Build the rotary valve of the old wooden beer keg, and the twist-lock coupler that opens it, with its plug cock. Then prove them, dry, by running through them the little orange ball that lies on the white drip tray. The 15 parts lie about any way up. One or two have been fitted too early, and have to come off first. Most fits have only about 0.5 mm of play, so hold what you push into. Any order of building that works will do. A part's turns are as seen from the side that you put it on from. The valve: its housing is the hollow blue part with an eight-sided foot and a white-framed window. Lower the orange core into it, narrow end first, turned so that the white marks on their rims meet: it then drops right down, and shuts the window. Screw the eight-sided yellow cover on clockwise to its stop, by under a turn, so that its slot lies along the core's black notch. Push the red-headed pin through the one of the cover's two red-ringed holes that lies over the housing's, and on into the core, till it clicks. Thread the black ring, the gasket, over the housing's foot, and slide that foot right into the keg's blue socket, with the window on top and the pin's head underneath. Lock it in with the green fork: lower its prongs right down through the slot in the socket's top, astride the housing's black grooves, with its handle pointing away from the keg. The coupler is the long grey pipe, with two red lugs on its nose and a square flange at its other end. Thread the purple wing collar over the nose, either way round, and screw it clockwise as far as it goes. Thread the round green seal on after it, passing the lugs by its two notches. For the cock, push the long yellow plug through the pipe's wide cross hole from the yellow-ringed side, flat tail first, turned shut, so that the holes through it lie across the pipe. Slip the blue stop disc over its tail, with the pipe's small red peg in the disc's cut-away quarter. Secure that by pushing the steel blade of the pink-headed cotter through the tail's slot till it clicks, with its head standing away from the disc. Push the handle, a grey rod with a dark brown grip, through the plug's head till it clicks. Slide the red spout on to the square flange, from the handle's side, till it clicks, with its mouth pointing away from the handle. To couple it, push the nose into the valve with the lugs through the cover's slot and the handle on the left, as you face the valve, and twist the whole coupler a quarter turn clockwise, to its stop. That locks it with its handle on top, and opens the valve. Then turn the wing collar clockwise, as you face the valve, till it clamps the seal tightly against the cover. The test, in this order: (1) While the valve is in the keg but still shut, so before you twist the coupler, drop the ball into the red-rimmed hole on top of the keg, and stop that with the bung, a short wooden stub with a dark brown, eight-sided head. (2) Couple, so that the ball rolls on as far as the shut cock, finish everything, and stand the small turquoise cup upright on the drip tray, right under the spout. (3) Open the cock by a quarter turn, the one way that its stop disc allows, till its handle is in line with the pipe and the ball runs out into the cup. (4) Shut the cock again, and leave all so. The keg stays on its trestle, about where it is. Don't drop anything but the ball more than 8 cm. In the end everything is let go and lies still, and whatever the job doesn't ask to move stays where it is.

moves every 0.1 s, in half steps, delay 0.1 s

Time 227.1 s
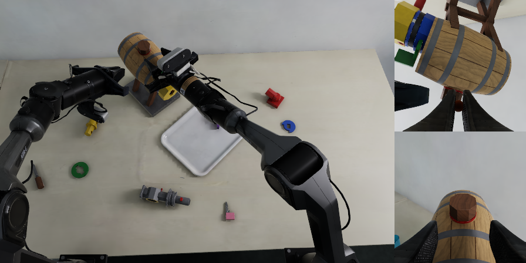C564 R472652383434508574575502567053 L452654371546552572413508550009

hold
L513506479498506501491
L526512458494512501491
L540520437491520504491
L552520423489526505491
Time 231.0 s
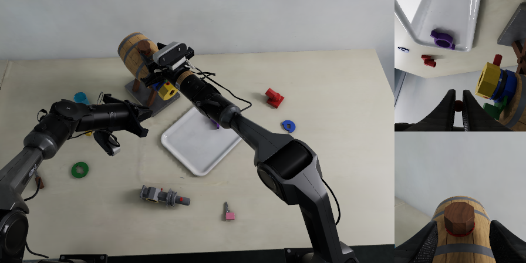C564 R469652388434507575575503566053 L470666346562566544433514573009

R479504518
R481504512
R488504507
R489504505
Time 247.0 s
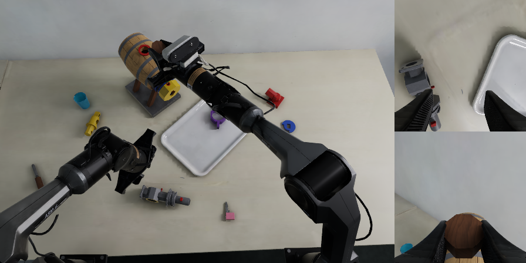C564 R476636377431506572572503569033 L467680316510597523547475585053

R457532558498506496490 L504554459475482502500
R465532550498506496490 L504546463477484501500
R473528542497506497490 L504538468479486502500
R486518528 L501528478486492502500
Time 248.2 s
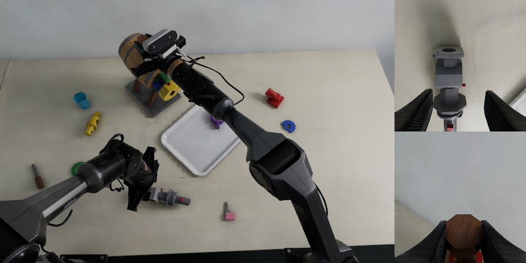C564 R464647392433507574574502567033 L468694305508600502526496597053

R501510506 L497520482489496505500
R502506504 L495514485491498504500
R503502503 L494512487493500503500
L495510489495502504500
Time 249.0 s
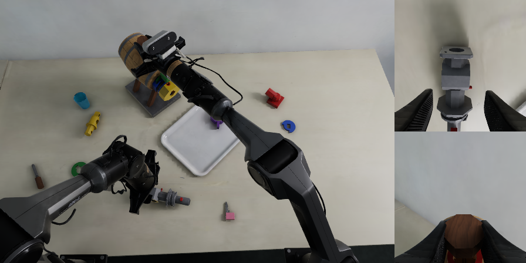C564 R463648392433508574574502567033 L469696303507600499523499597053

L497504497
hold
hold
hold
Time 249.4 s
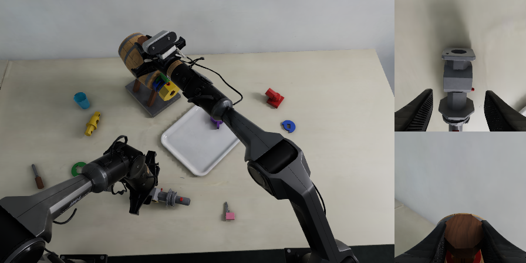C564 R464649392434508574575501567033 L468696303507600498523500597053

hold
R501500497
R503502497
R501508497
R498510496
R497510497
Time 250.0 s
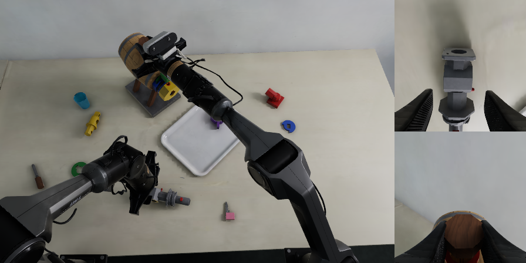C564 R464650393434509575575501566033 L468696303507600498523500597053

R497514497
R495516498
R495522498
R493524499
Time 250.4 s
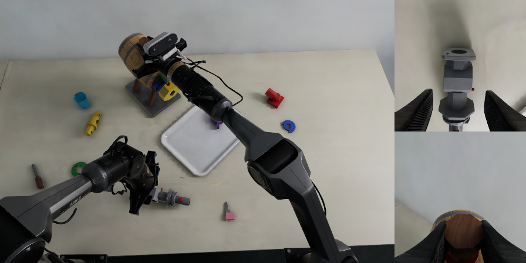C564 R464650393434508575575501566033 L468696303507600498523500597053

R493528499
R495528498
R496526500
R496526500
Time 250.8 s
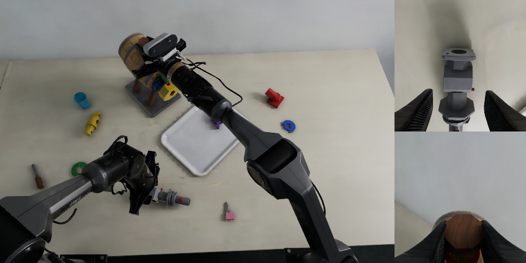C564 R464650393434507575575501566033 L468696303507600498523500597053

R495526498
R497526499
R497528499
R497526499
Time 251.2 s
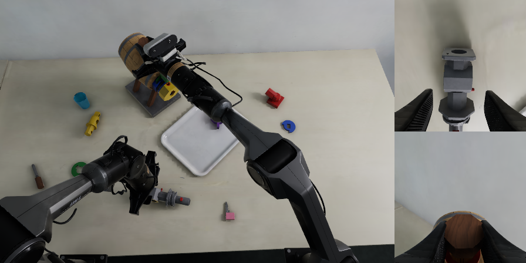C564 R464650393434506575575501566033 L468696303507600498523500597053

R497524499
R500524500
R500524500
R500524500
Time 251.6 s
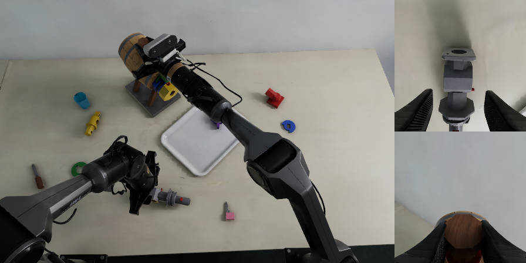C564 R464650393433505574574501567033 L468696303507600498523500597053

R500522500
R500520500
R500520500
R501520502
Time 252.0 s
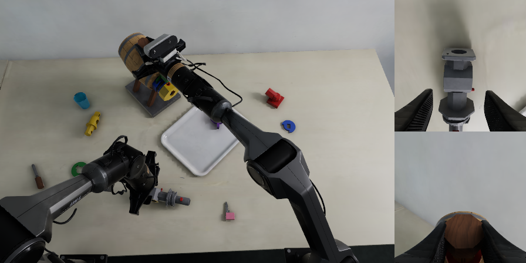C564 R464650393433505574574501567033 L468696303507600498523500597053

R501518502
R501518502
R501518502
R501516502
R501516502
R501514502
R501512502
R501512502
R500510500
R500510500
R501510502
R501510502
R501510502
R500510500
R500510500
R500510500
R501510502
R501510502
R502502499
R503496497
R505492496
R507490495
R507492495
R505494496
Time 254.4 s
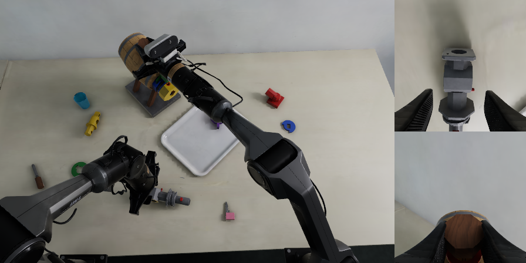C564 R464651392433507574574502567033 L468696303507600498524500597053

R501488497
R501490497
R502494499
R502498499
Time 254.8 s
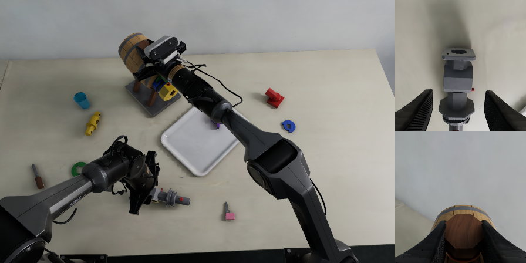C564 R464652392433507574574502567033 L468696303507600498524500597053

hold
R499496498
R501494497
R501494497
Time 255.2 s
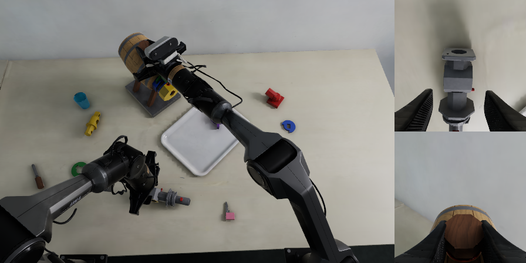C564 R464652392433507574574502567033 L468696303507600498524500597053

R501494497
R501494497
R502494499
R502494499
R501494497
R501494497
R501494497
R501494497
R501494497
R502496499
R500500500
R500500500
R500502500
R500502500503500501515
R500502500503500501515
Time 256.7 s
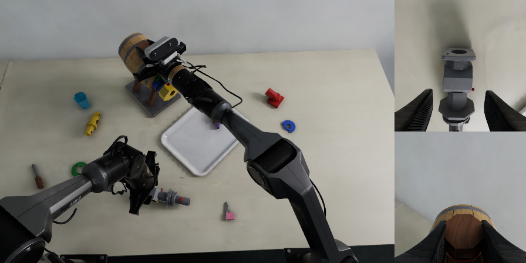C564 R464653392433507574575502567035 L468696303507600498524500597053

R500496500504500500510
R500500500500500500500
R500500500
hold
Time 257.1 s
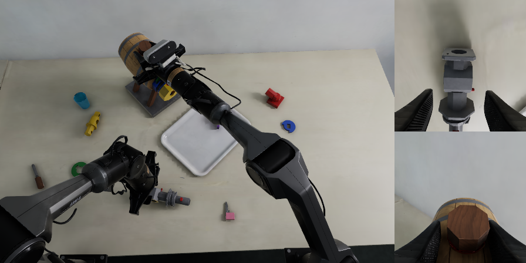C564 R463655392433508574574499567046 L468696303507600498524500597053

hold
R503492501
R505486502
R506476499
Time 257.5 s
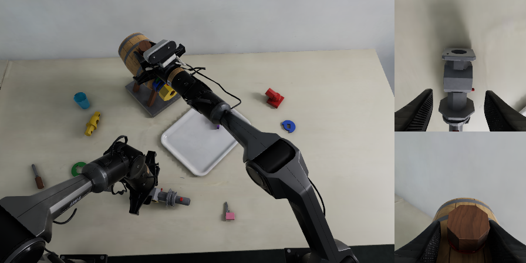C564 R463655392433508574574499567046 L468696303507600498524500597053

R506468499
R508456499
R507446497
R509434496502502506500
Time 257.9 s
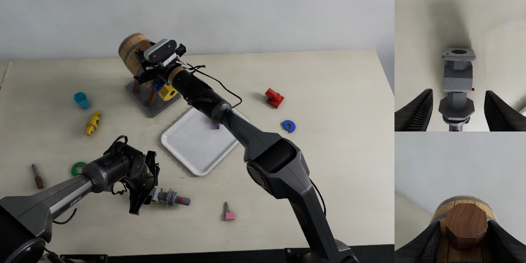C564 R464656392433511573574500567046 L468696303507600498524500597053

R507422495505500507500
R505422496508500508500
R505422496510500509500
R503422497512498508500
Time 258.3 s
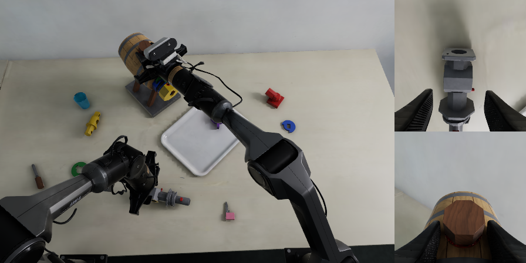C564 R465656392434515574575502566047 L468696303507600498524500597053

R503422497513498510500
R503422497513498510500
R503422497513498510500
R503426497513498510500
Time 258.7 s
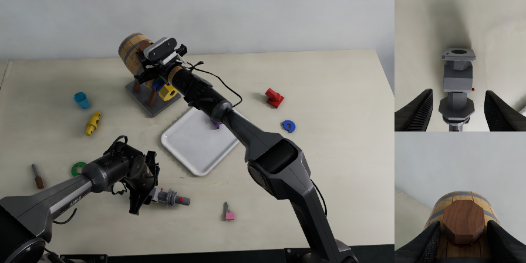C564 R465656392434516574575502566047 L468696303507600498524500597053

R503430497513498510500
R500438496510498509500
R498454496508498508500
R496472495505496507500
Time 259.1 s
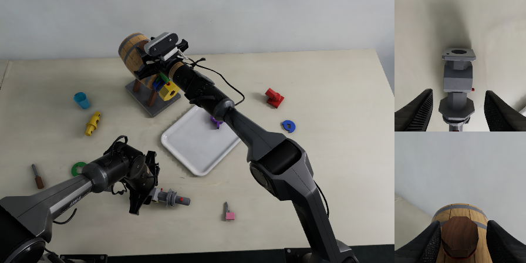C564 R466650392435512575575501566047 L468696303507600498524500597053

R495488498
hold
hold
R500506500
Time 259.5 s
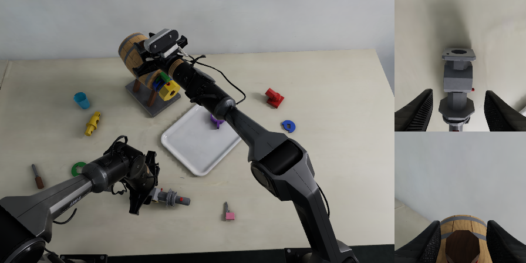C564 R465646391433509574574501567047 L468696303507600498524500597053

R500508500
R500508500
R500508500
R500508500
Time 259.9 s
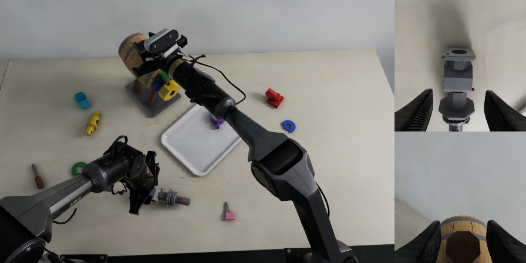C564 R465646391433509574574501567047 L468696303507600498524500597053

R500508500
R500508500
R500506500
R500504500
hold
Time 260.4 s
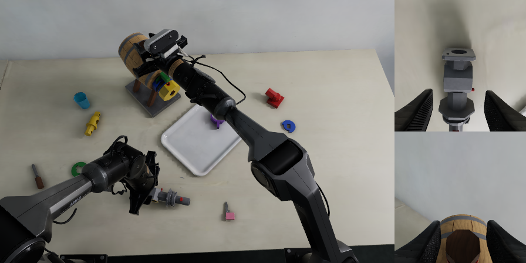C564 R465647391433509574574501567047 L468696303507600498524500597053

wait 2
R497496503
R496488506
R493486509500502500461
R492486512499502498461
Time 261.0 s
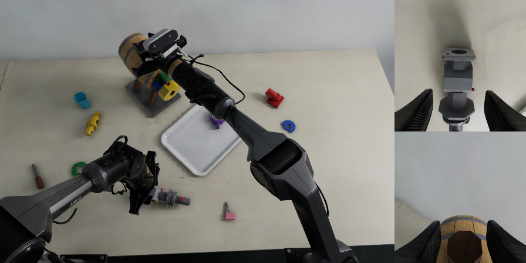C564 R464646391433509573574502568039 L468696303507600498524500597053

R496492511499502498476
R499496507499502498495
R500502504
R501506506
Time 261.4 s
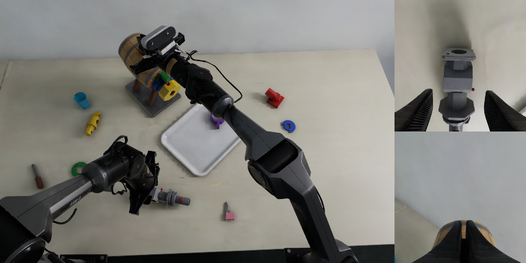C564 R463646392432509573573501568006 L468696303507600498524500597053

R501508506
R501510506
R501508506
R500508504
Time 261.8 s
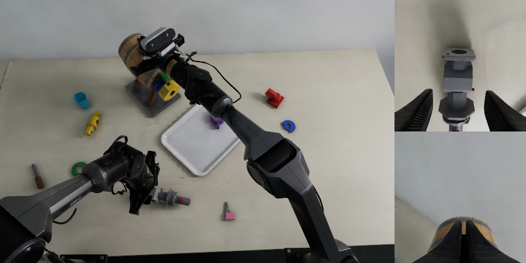C564 R463647393432510573573501568006 L468696303507600498524500597053

R500510504
R499512503
R498512501
R498512501
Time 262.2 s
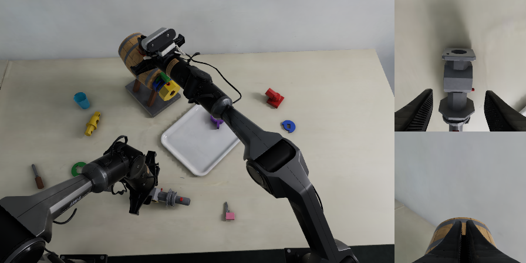C564 R463647393433508574574501567006 L468696303507600498524500597053

R497514499
R497514499
R497514499
R497512499
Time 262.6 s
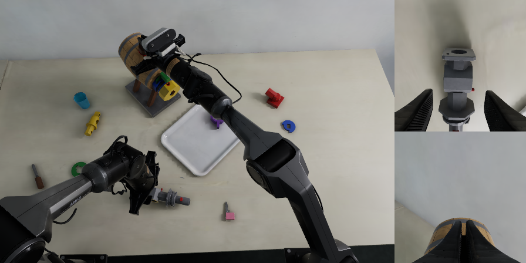C564 R463647394433508574574501567006 L468696303507600498524500597053

R497512499
R497512499
R497512499
R498510501
R500510500
R501510502
R501510502
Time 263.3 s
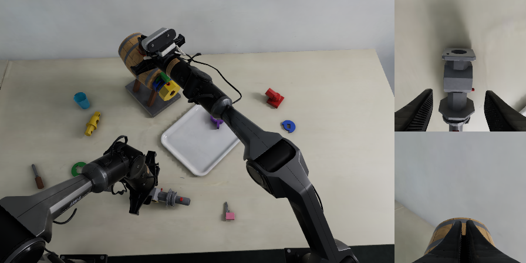C564 R463647394433508574574501567006 L468696303507600498524500597053

R501508502
R501508502
R501508502
R500508500
R500506500
R501506502
R501506502
R501506502
R501506502
R501506502
R501504502
R501506502
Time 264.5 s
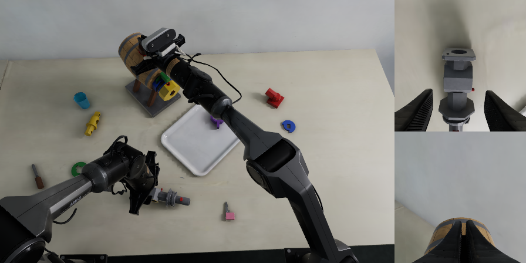C564 R463647394433508574574501567006 L468696303507600498524500597053

R500504500
hold
R500504500
hold
R500506500
R501510502
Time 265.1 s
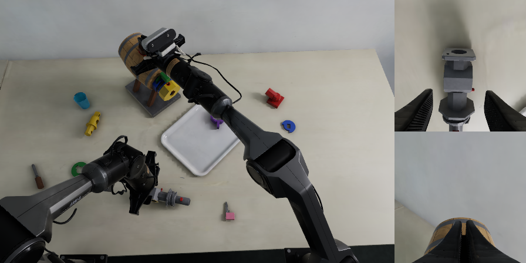C564 R463647394433508574574501567006 L468696303507600498524500597053

R498512501
R499516503
R498514501
R498514501
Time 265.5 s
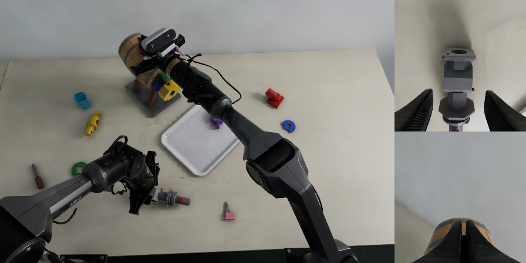C564 R463648394433508574575501567006 L468696303507600498524500597053

R498514501
R500514500
R500514500
R498514501
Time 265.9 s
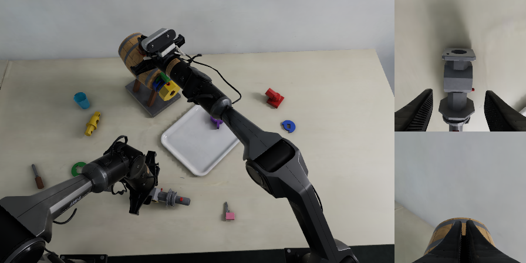C564 R463648394433507574575501567006 L468696303507600498524500597053

R498512501
R500512500
R500510500
R500512500
R500510500
R500510500
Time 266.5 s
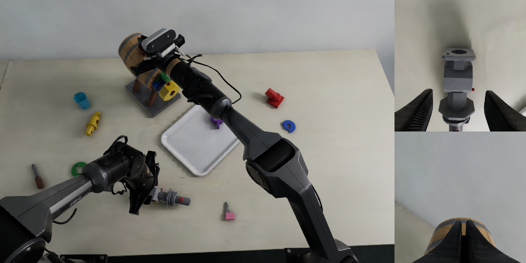C564 R463648394433507574574501567006 L468696303507600498524500597053

R501510502
R501510502
R501510502
R501508502
R501508502
R501508502
R501508502
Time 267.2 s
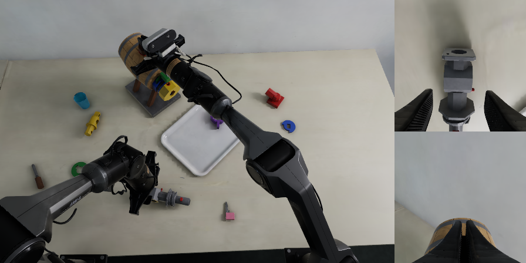C564 R463648394433507574574501567006 L468696303507600498524500597053

R501508502
R501508502
R501510502
R501512502
R499514503
R499516503
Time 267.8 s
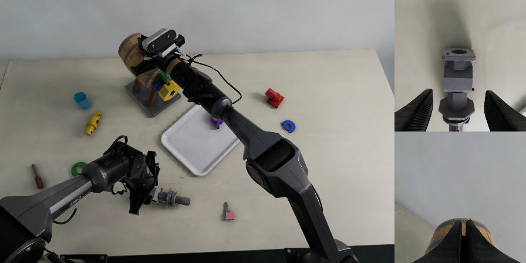C564 R463648394433507574574501567006 L468696303507600498524500597053

R499516503
R499516503
R499516503
R501516502
